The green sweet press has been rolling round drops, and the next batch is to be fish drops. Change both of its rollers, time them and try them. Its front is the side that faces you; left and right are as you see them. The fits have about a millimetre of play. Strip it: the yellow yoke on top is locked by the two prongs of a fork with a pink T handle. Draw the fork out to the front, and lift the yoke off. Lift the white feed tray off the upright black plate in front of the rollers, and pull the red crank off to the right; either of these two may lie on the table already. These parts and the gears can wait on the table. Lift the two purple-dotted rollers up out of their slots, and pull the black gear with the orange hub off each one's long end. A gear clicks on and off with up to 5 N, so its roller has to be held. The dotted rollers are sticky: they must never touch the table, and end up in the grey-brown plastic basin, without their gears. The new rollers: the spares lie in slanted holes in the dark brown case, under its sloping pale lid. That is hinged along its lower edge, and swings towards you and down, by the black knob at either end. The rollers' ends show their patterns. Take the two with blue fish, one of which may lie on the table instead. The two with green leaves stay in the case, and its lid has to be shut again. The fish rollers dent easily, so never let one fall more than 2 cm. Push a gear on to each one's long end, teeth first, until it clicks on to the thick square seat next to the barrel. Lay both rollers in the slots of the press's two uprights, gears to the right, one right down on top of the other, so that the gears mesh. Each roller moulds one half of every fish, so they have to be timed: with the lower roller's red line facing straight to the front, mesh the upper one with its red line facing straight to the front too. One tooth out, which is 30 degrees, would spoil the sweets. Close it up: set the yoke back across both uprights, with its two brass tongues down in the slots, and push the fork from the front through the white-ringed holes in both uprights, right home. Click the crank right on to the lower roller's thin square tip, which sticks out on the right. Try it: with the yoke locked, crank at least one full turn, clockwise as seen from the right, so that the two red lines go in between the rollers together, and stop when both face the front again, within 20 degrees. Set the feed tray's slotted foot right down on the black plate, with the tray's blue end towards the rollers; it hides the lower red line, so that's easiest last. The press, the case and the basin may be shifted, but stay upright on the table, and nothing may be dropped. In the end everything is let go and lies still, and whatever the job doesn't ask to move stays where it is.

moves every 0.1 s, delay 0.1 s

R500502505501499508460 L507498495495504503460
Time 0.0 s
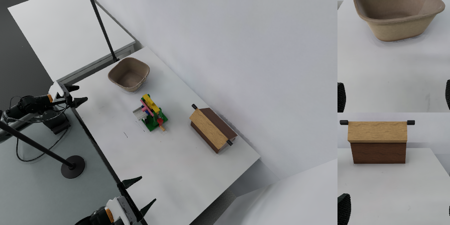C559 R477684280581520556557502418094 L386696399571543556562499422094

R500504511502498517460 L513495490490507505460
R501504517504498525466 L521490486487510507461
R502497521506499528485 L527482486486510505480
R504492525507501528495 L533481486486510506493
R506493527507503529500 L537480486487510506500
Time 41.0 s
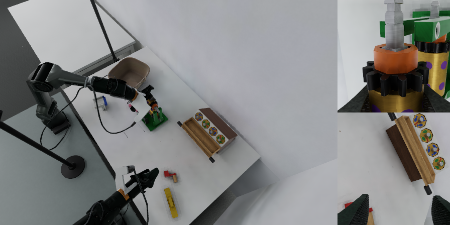C559 R479685300561536571556417494061 L477686379550581532436559451040

R479468541491469466500 L496473491499501492490
R477467542492469466500 L489477483490500493490
R476468543493469466500 L482481476482498494490
R474468543495469466500 L477483469471495494490
R473468543496469466500 L474485467465493494490
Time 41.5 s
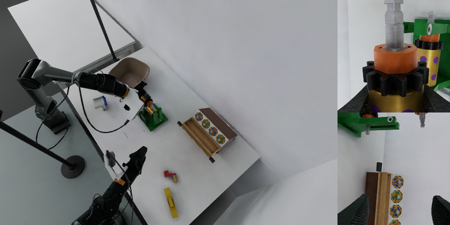C559 R471674316540525588508403523061 L469678373553582521441554440040

R473467543498470466500 L474485466461491493490
R473467542499471466500 L476485467460490493490
R473467540501472467500 L479484467460489493490
R474469538502472468500 L481483467460488493490
R478473531504477473500 L483483467460488494490
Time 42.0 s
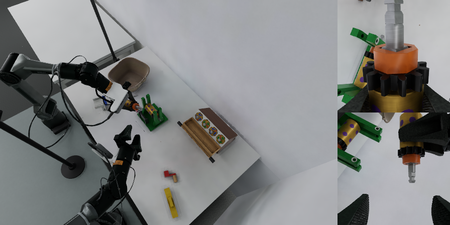C559 R462664332512519597458412523061 L456673362555583489453520414040

R483477524504481478500 L484483467460488495490
R491484513504490488500 L488485471465490497490
R497490506503496495500 L491488474471491498490
R501493502 L498492484481494499490
R503494501503502501500 L504497491488496499490
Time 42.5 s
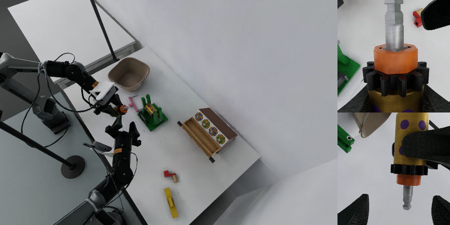C559 R456658339494518598435425510061 L446667350559571462466480408040

R503493501503502501500 L508499496493497499490
R504494501503502502500 L508500497494498499490
R504495501503502502500 L508500497495498499490
R503496500502502502500 L508500497495498499490
R502497500 L507501498496498500490
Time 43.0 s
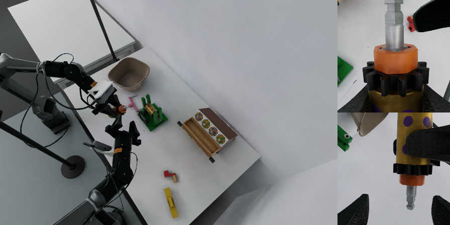C559 R456657340495515599435424509061 L447666350561569460467477409040

L506503499
L504504499
L502502500
hold
hold
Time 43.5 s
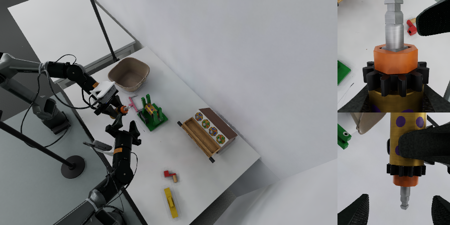C559 R456657340495515599436424509061 L448667349561568460468474409040

hold
R500500506505495499500
R499500512511490498500
R497499519515488498500
R496496522516488498500
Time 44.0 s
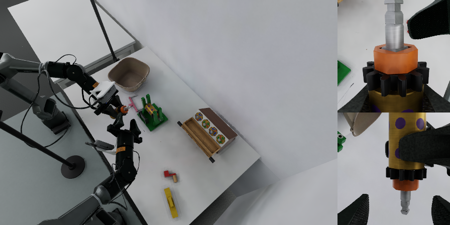C559 R456658343490510599436423501061 L448667349561568460468474409040

R495493523512492498500
R493491524508495498500
R492491515505497498500
R494493507504498499500
R497495501503499499500
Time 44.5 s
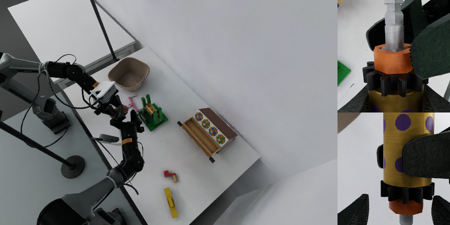C559 R455658351482501598436424489061 L448667349561568460468474409040

R497496499502499498500
R497495499502498498500
R496495499502498498500
R496496499502498499460
R496497498502498499460
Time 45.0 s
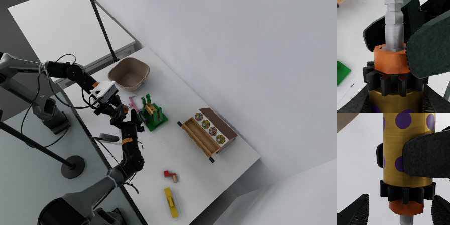C559 R456657352482500598436424489054 L448667349561568460468474409040

R497497498502498499472
R499500499500500499490
R499500499500500500490
R500500499500500500490
R503497499497502501490
R506494499494505501490
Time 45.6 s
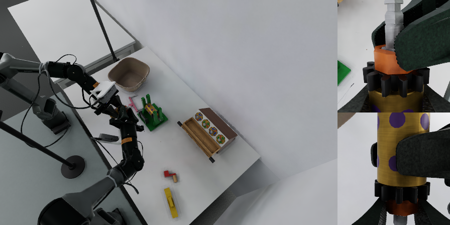C559 R455657352481499598435425487029 L448667349561568460468474409040

R510491499493506501490
R513489499494507501490
R515489499501502501490
R517488499507497500490 L499503502
R518487499509497501490 L499504502
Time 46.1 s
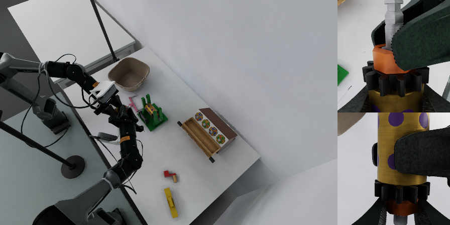C559 R455655351480504598435425490029 L449666349561567459468473409040

R520485499509498501490 L499504502
R523483499507501501490 L498504502
R526480499507502500490 L498504502
R530477498503506501490 L497505502
R534473497501509502490 L495506501
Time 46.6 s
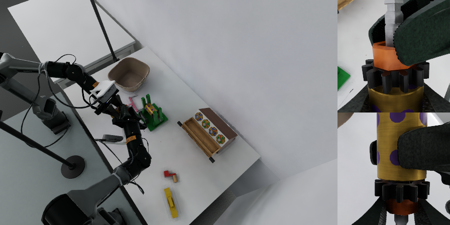C559 R456654351471500596435427480029 L450665349564566460468474409040

R539471497501511503490 L494508501500501503490
R543468496502512503490 L493509501501501504490
R542471497503513503490 L493511502501502504490
R541474497504514504490 L491514502502502505490
R540477497505514504490 L490516502502502506490
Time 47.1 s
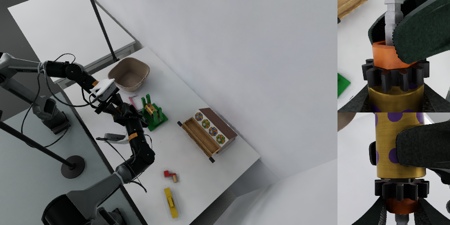C559 R458651351467505594435426481029 L451663348566563459468474409040

R539477497506515504490 L490517502502502506490
R539477497506515503490 L489517502502502506490
R539478497506515503490 L489517503502502506490
R539477497506515503490 L489517503502502507490
R539478497506515503490 L489517503502502507490
R539478497506515503490 L489517503502502507490
R539478498505515503490 L489517503502502506490
R539478498505515503490 L489517503502502506490
R538478498505515503490 L489517503502502506490
R534481498505514504490 L491514503501502506490
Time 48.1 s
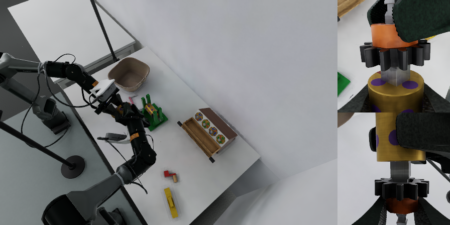C559 R465646350476500597434427484029 L449667350562568460469475408040

R512494501502506503490 L498500498
R499502502 L503493495
R495504502 L504492496
R494504502 L504493497
R495504502 L504494498
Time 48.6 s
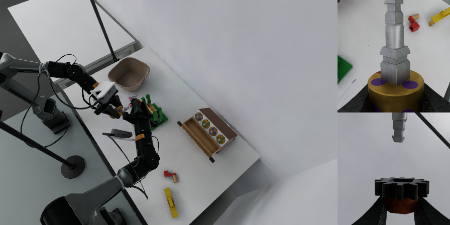C559 R470644350482497598434426486029 L447668350560569460469475409040

R496504501 L503496498
R498503500 L502498499
R498503500
R499503500
R499503500
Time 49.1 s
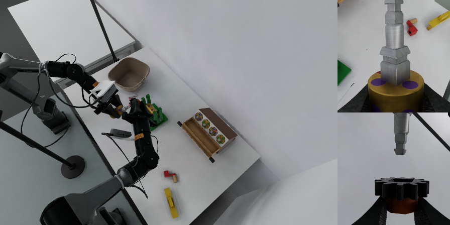C559 R469644350481498598435426486029 L448667350561568459468474409040

R499502500
R499502500
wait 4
R508503504501503508490 L498505516501494504490
R517505508502506515490 L495510533502489508490
R529510513503512526490 L491517556503480515490
R539512515504516533490 L487523573503474520490
R544516514505520537490 L485526581503470522490
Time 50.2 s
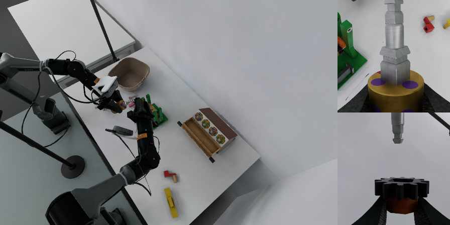C559 R475648354492493599452413490029 L447670363559575472487474404040

R544518512505521539490 L483528584502468522490
R541520507505522539490 L482527585502466521490
R537521504505522538490 L481526586502464521490
R531523499505522537490 L480525586503463519490
R527524497505522536490 L478524587504462518490
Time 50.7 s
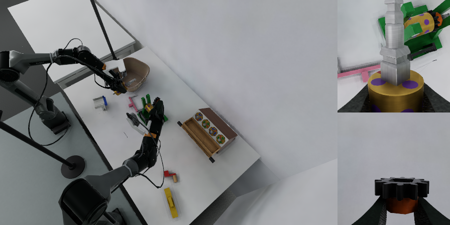C559 R493662357531497595503400496029 L444680396544590498539479410040

R520525494506521536490 L477524587505463516490
R515526493506520535490 L476522588506463514490
R508527492507519535490 L476520582507466512490
R502527493508519534490 L476516576508469510490
R496527493509519534490 L479515560507476509490
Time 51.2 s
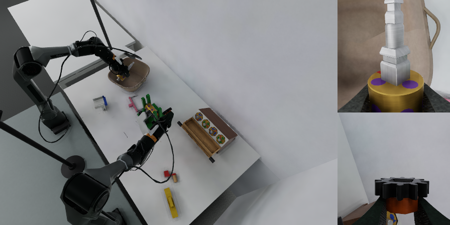C559 R500680353558519579551416483029 L440691428525595518579491439040

R493527494509519534490 L481514549505481508490
R490527496509519534490 L482519534501488509490
R488526498510519533490 L483524524498492510490
R488524502512520532490 L483534514493496512490
R488524505512521531490 L484541508489498512490
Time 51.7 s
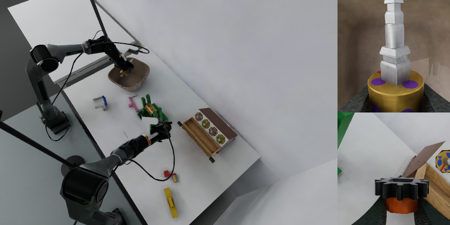C559 R495698348565547560576454454029 L439703440514597518588496453040

R490525507512522529490 L484539504488499512490
R492527508512524527490 L484535502489501511490
R497527508510522522490 L484524502494501509490
R500526508509519517490 L485517503498501507490
R501522510507510509490 L485505503501500505490
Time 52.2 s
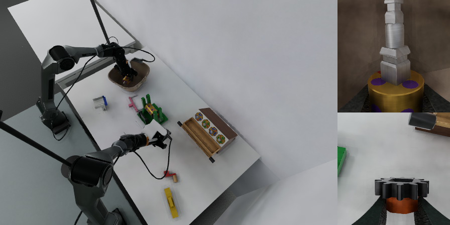C559 R493716345563567540561489422029 L438720440505600503589497454040

R501519512506502502490 L486497504502500504490
R501509514505496498490 L486493503502501504490
R501501515504494496490 L484493502501501504490
R499500512501493497490 L484493502501500505517
R498500510500492498490 L484493502501500505517
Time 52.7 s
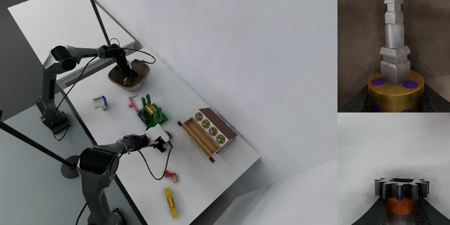C559 R494722346564567538554497416029 L439721440506600503589497454042

R497500509499492498490 L485493502501500504512
R496500508499492498490 L488495501501501504500
R496500508498492498490 L491498500500500503500
R497500508498492498490 L495500499
R496500507498493498519 L497486499504500499500
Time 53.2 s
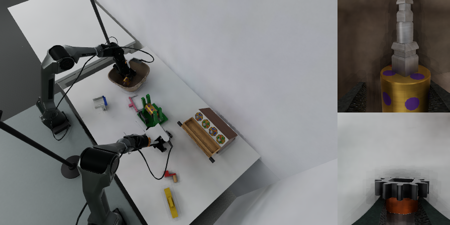C559 R494722347564566539555496417029 L436719441503600505589500454056

R496500506499494499519 L499470500509500496500
R497500504499495500512 L501456501514500493500
R497501503500497501500 L504449502516500492500
R497501502 L508455499513501491500
R497501501 L510462495510502492500
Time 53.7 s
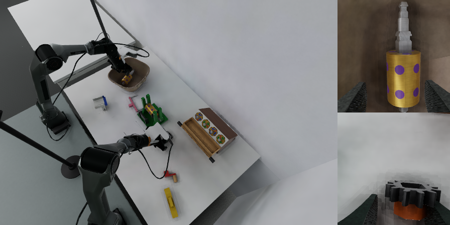C559 R494722348564565542559494419045 L433704441508598517589501455056

R488492495 L513474487501505493500
R480484488 L516482480495508494500
R476473483498493497515 L519488471493515497500
R477462484498489492515 L524488464495521498500
R485453490498480484508 L528486458501531500500
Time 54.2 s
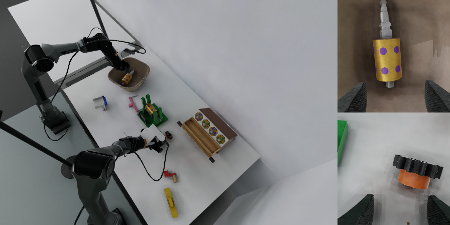C559 R485719344559568544566492425060 L435695433514598514583496445056

R492451494498473478500 L529485455507537502500
R495452497497469473500 L529485456512541504500
R496453500497467471500 L527486459515542505500
R499452500498468470500 L525486464519541505500
R499451500499469469500 L525486466521541505500
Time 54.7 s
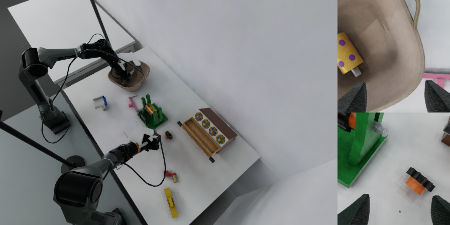C559 R480705342551558564586465463060 L444689414516597518543510410056

R499451500500471467500 L526486467522540504500
R498450500501472466500 L526487467523540504500
R498449500502474465500 L528487466523540503500
R497449501503475464500 L531487465523541502500
R496448501504476463500 L534487463523542501500
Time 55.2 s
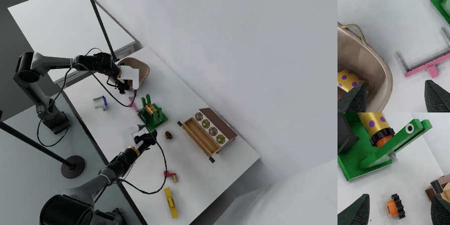C559 R476692340539545580572430504060 L450683400524591534490537408056

R496447500504476462500 L535488460523542500500
R495446500505477461500 L538494456522543501500
R493447500505478461500 L540499452520543501500
R491448500505479461500 L543520454511539504500
R490447500505479461500 L545541458504534507500
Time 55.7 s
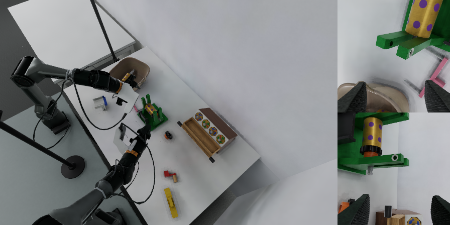C559 R473679338529535589522407529060 L461682382540584537442555439056

R489446501505480460500 L539547473495522507500
R489444502506480460500 L531545484489511505500
R488444502506480461500 L523526491491505501500
R487446501505481462500 L518510496495502498500
R487453502505484468500 L515500496498502496500
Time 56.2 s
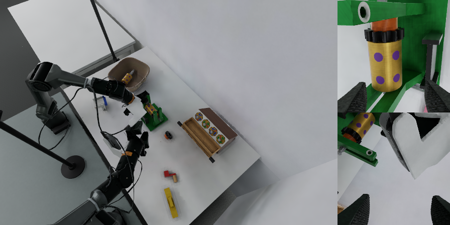C559 R471666336520528594461414534060 L467698376534591524427542446056

R489460502505486474500 L514498496499502495500
R492469503506491486500 L513498496499502495500
R495475503507495495500 L513499496499502495500
R497479504507498501500 L511499496499501496500
R499480504507499502500 L507499497
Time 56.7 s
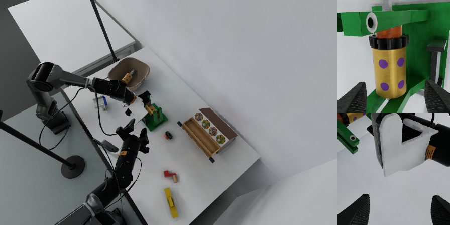C559 R468661335515526595438427529060 L470698376537590523427544447056

R499481504507499503500 L504499498
R499481504508499503500 L502499498
R499484504507500504500
R500489502505500503500
R500494501
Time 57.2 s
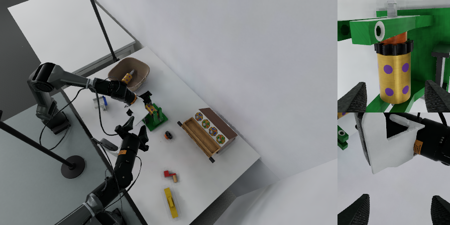C559 R468657336514521597439424525060 L471697375538590523428544447056

R499498501
hold
hold
hold
hold
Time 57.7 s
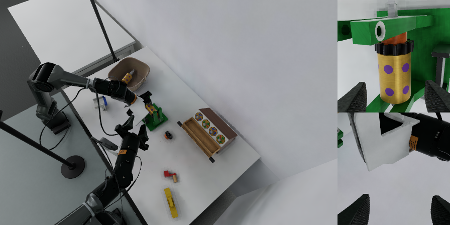C559 R468656336514520597440424524060 L471697375538590523428544447056

L504509503
L508518505
L511525506
L512527508
L512525509
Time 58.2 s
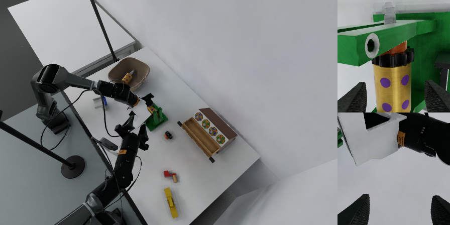C559 R468656336514520597439424524060 L474705376538590522427543447056

L512523509499499499500
L508514507
L504505505
L502498502
L501497502
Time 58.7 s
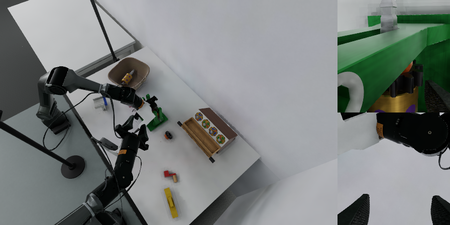C559 R468656336514520597439424524060 L477711378538590522428543446056

L500497502
L500498501
L500498501
hold
L500498500500500500473
L500498500500500500473
L500498500500500500485
L499500499501500501490
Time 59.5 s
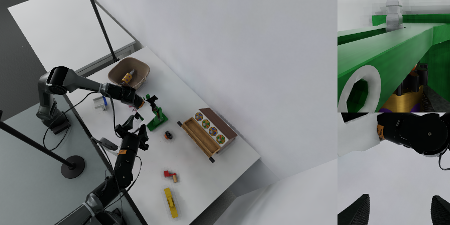C559 R468656336514520597439424524060 L477711378538590522428544446040

L499500499501500501490
L499500500500500501490
L500485501502500497490
L501471501504501494490
L501459501506500492490
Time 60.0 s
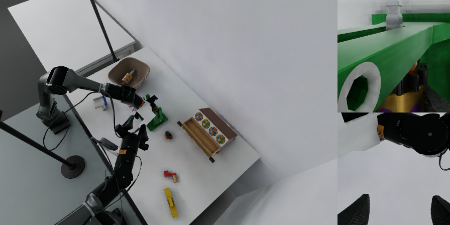C559 R468656336514520597439424524060 L477710379538590522429544445040

L501452501508500490490
L501451501508500490490
L501452501508501490490
L500455502508501491490
L500457502508501491490
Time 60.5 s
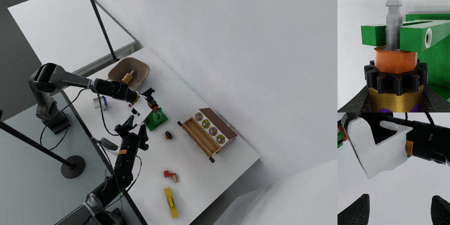C559 R468656336514520597439424524060 L477691379549582530435557449040

L499463498506503491490
L498468495504506490490
L493475489498508489490
L490481483493510487490
L484483478483506487490
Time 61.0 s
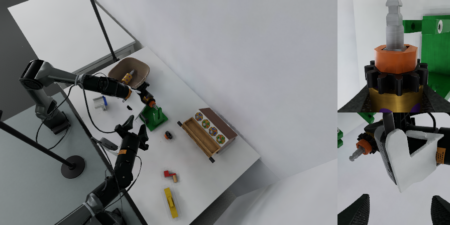C559 R468656336514520597439424524060 L474681377558576529440564452040

L479485475473501487490
L478486476467494490490
L480487477464490493490
L483487475462489497490
L485487474461489499490
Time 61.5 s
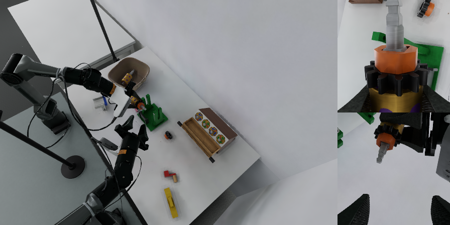C559 R468656336514520597439424524060 L462676367564577500450541424040

R488501503501494499500 L485487470460490501490
R475502507503489499500 L484487467459491503490
R468502509504485499500 L482485465458494505490
R466504508504485499500 L481483464458496506490
R477504505502490500500 L481486468463499506490
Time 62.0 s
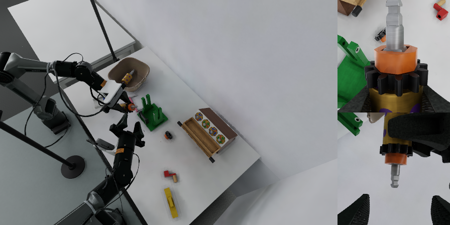C559 R459656339500516599435425512060 L452670356560573466459491409040

R488503501501495501500 L481490472468501506490
R496503499 L489496481479501504490
R499503499 L496499487487501502490
R499503499 L501500491492500501490
R500503499 L503501492493500501490
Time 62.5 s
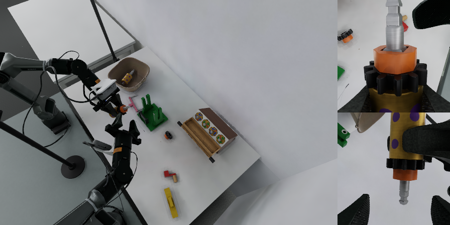C559 R456656340496515599435425509060 L447667351557566451460470413040

R500502499 L503501493493500501490
L503501493493500501490
L503502494494500501490
L502503496496500502490
L501503497497500502490
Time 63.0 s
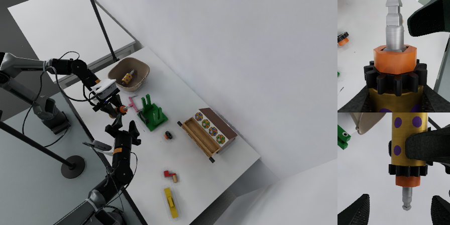C559 R456657340495515599436424509060 L448666349557564448461466415040

L500502498
hold
hold
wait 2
R498499509500501500500
R496497518500502501500
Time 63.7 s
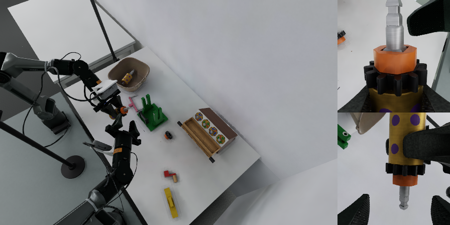C559 R456657340496515599436423509060 L448667349556564447461465415040

R496498523
R498497524
R499497522
R499496521
R498495515
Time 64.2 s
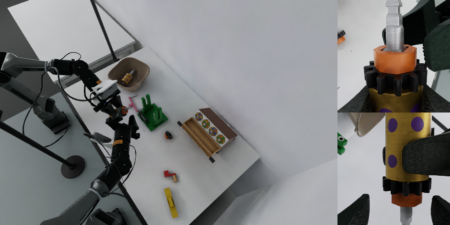C559 R455659349497516599438422511060 L447667349556564447461464415040

R498493508
R497492503502499497500
R496491502502499497500
R496491502502499497500
R496492502
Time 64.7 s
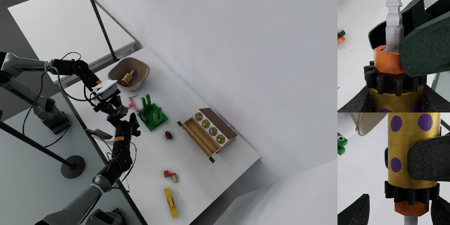C559 R456659351498516599438423512060 L447667349556564447461464415040

R497492501501499498460
R498494500501499499460
R498496500501500500473
R499499499500500500492
R500499499500500500492
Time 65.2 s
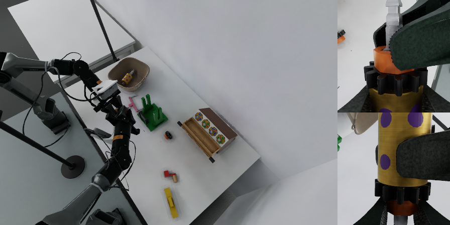C559 R455658351498516599436424511027 L448667349556564447461464415040

R500499499500500500492
R503496499497502500490
R506493498494505501490
R510491498494506501490
R514489498495506501490
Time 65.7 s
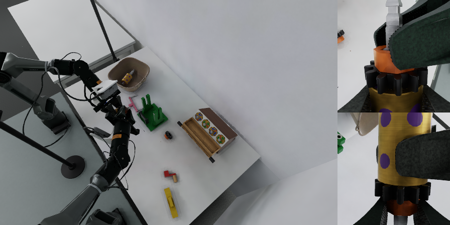C559 R455657351499520598437424515027 L448667348556564447461463415040

R515487498502501500490 L500501502
R517486498508497499490 L500502502
R519485498513494499490 L499503503
R518486498515493498490 L499505503
R514489499510495499490 L500503502
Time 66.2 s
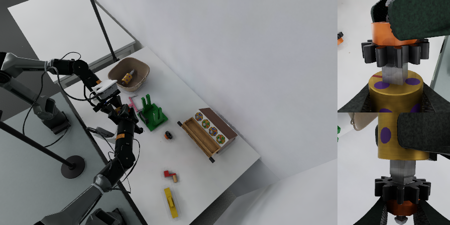C559 R460652350494513599435424506027 L447667348556564447461464415040

R512490499505498500490
R515489499498503503490
R518487500493507503490
R520486499494507503490
R523485498496506502490
